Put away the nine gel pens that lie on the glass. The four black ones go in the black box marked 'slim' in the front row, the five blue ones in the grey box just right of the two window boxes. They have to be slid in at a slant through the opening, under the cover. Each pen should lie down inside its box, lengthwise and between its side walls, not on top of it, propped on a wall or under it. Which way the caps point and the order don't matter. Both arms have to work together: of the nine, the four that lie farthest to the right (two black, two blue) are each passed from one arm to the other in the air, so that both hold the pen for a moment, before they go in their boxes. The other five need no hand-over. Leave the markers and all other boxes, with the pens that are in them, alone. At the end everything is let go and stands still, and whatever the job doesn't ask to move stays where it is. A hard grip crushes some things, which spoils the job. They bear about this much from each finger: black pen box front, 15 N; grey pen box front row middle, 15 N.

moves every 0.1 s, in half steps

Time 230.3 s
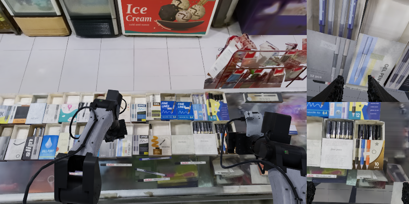C561 R577679313498587549600499504094 L461715323501600494596501529028

L538484470512440495500
L540486472514440495500
L541488476516438495500
L541490476516438493500
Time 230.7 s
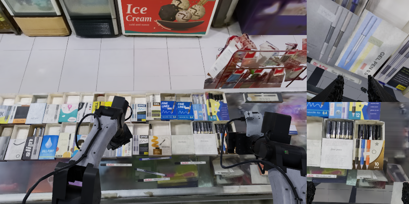C561 R577679313498587549600499504094 L466715317501600495586502552028

L539490476516438493500
L539490478516438493500
L539490476516438493500
L539490476516438493500
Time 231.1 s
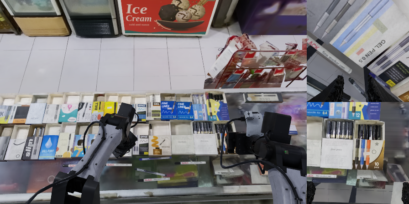C561 R577679313498587549600499504094 L471714311502600498570500572028

L537492476514436495500
L537492476514436495500
L535494476514436495500
L534496472514436495500
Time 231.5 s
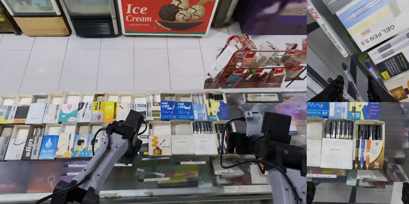C561 R577679313498587549600499504094 L477714305502600501549498587028

L532496474516436497500
L529502476516436499500
L527508476516436499500
L517526485514446499500
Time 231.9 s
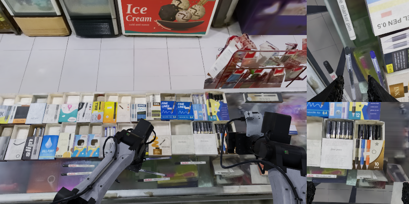C561 R577679313498587549600499504094 L483715299501600502526497597028

L510536493514456499500
L506538502516466499500
L506534506516474499500
L505530510514480499500
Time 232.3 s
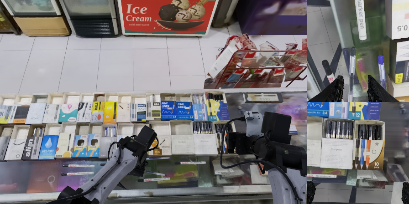C561 R577679313498587549600499504094 L484721297500600504513496599028

L503526512514486499500
L499526510512490501500
L498528506508492502500
L498530506508494502500
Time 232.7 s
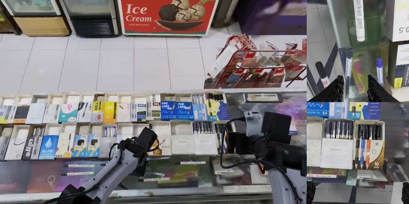C561 R577679313498587549600499504094 L485723298501600506510494599028

L498530504508494500500
L496526504508494500500
L498518504508494500500
L498512504508494500500
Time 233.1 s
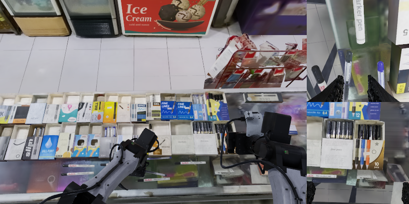C561 R577679313498587549600499504094 L485725298501600507510493599028

L496510502506494502500
L496510502506494502500
L496510500506494502500
L496510502506496502500
L496510502506496502500
L494510502506496502500
L496510502506496502500
L496510502506496502500
L496510502506496502500
L496508502506496502500
L496508502506496502500
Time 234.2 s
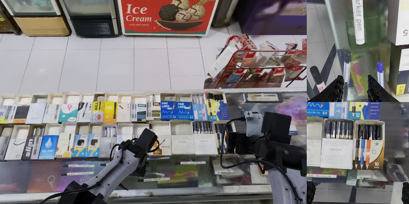C561 R577679313498587549600499504094 L485726298501600507509493599028

L496508502506496502500
L496506500506496500500
L496506500504496500500
L496506500
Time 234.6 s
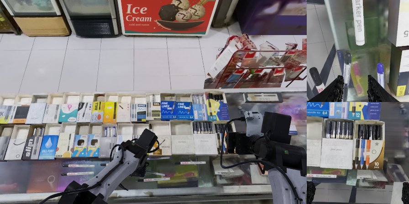C561 R577679313498587549600499504094 L485726298500600507509493599028

L496504500504496500500
L496504500504496500500
L496504500504496500500
L496504500504496500500
L496504500504496500500
hold
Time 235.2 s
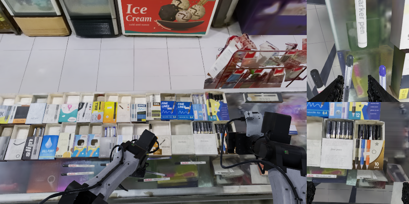C561 R577679313498587549600499504094 L484727297500600507508493599028

L500498504
L502496506
L502496504
L502496502
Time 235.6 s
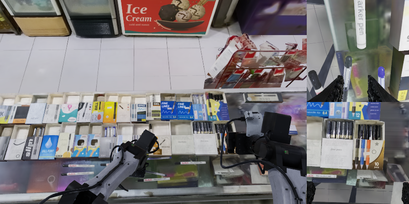C561 R577679313498587549600499504094 L484727298500600508507492599028

L500496502
L500496500
L500496500
L500506492498502502500
L501516486494504504500
L499520484492504506500
L497524486490504507500
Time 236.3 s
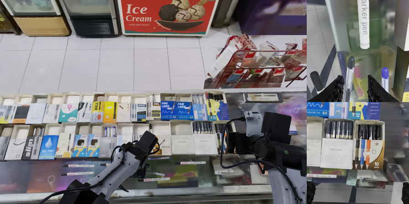C561 R577679313498587549600499504094 L484729297499600507508493599028

L495526486490502507500
L493526486490502507500
L493524488490502505500
L493524486490502507500
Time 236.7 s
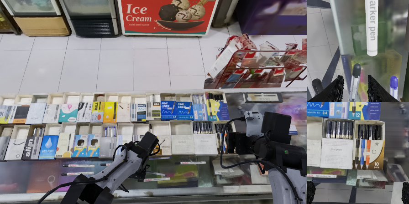C561 R577679313498587549600499504094 L484732295496600503509498600028

L495520488492502506500
L495514490494502504500
L496508492494502504472
L496508494496502502472
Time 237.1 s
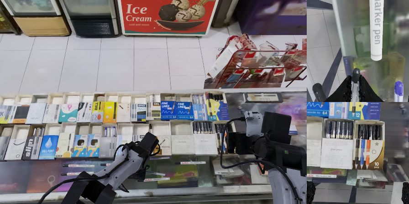C561 R577679313498587549600499504094 L483733295495600501509499600009

L496506494496500502490
L496506494496500502493
L504482504504502496493
L509458515515500491493
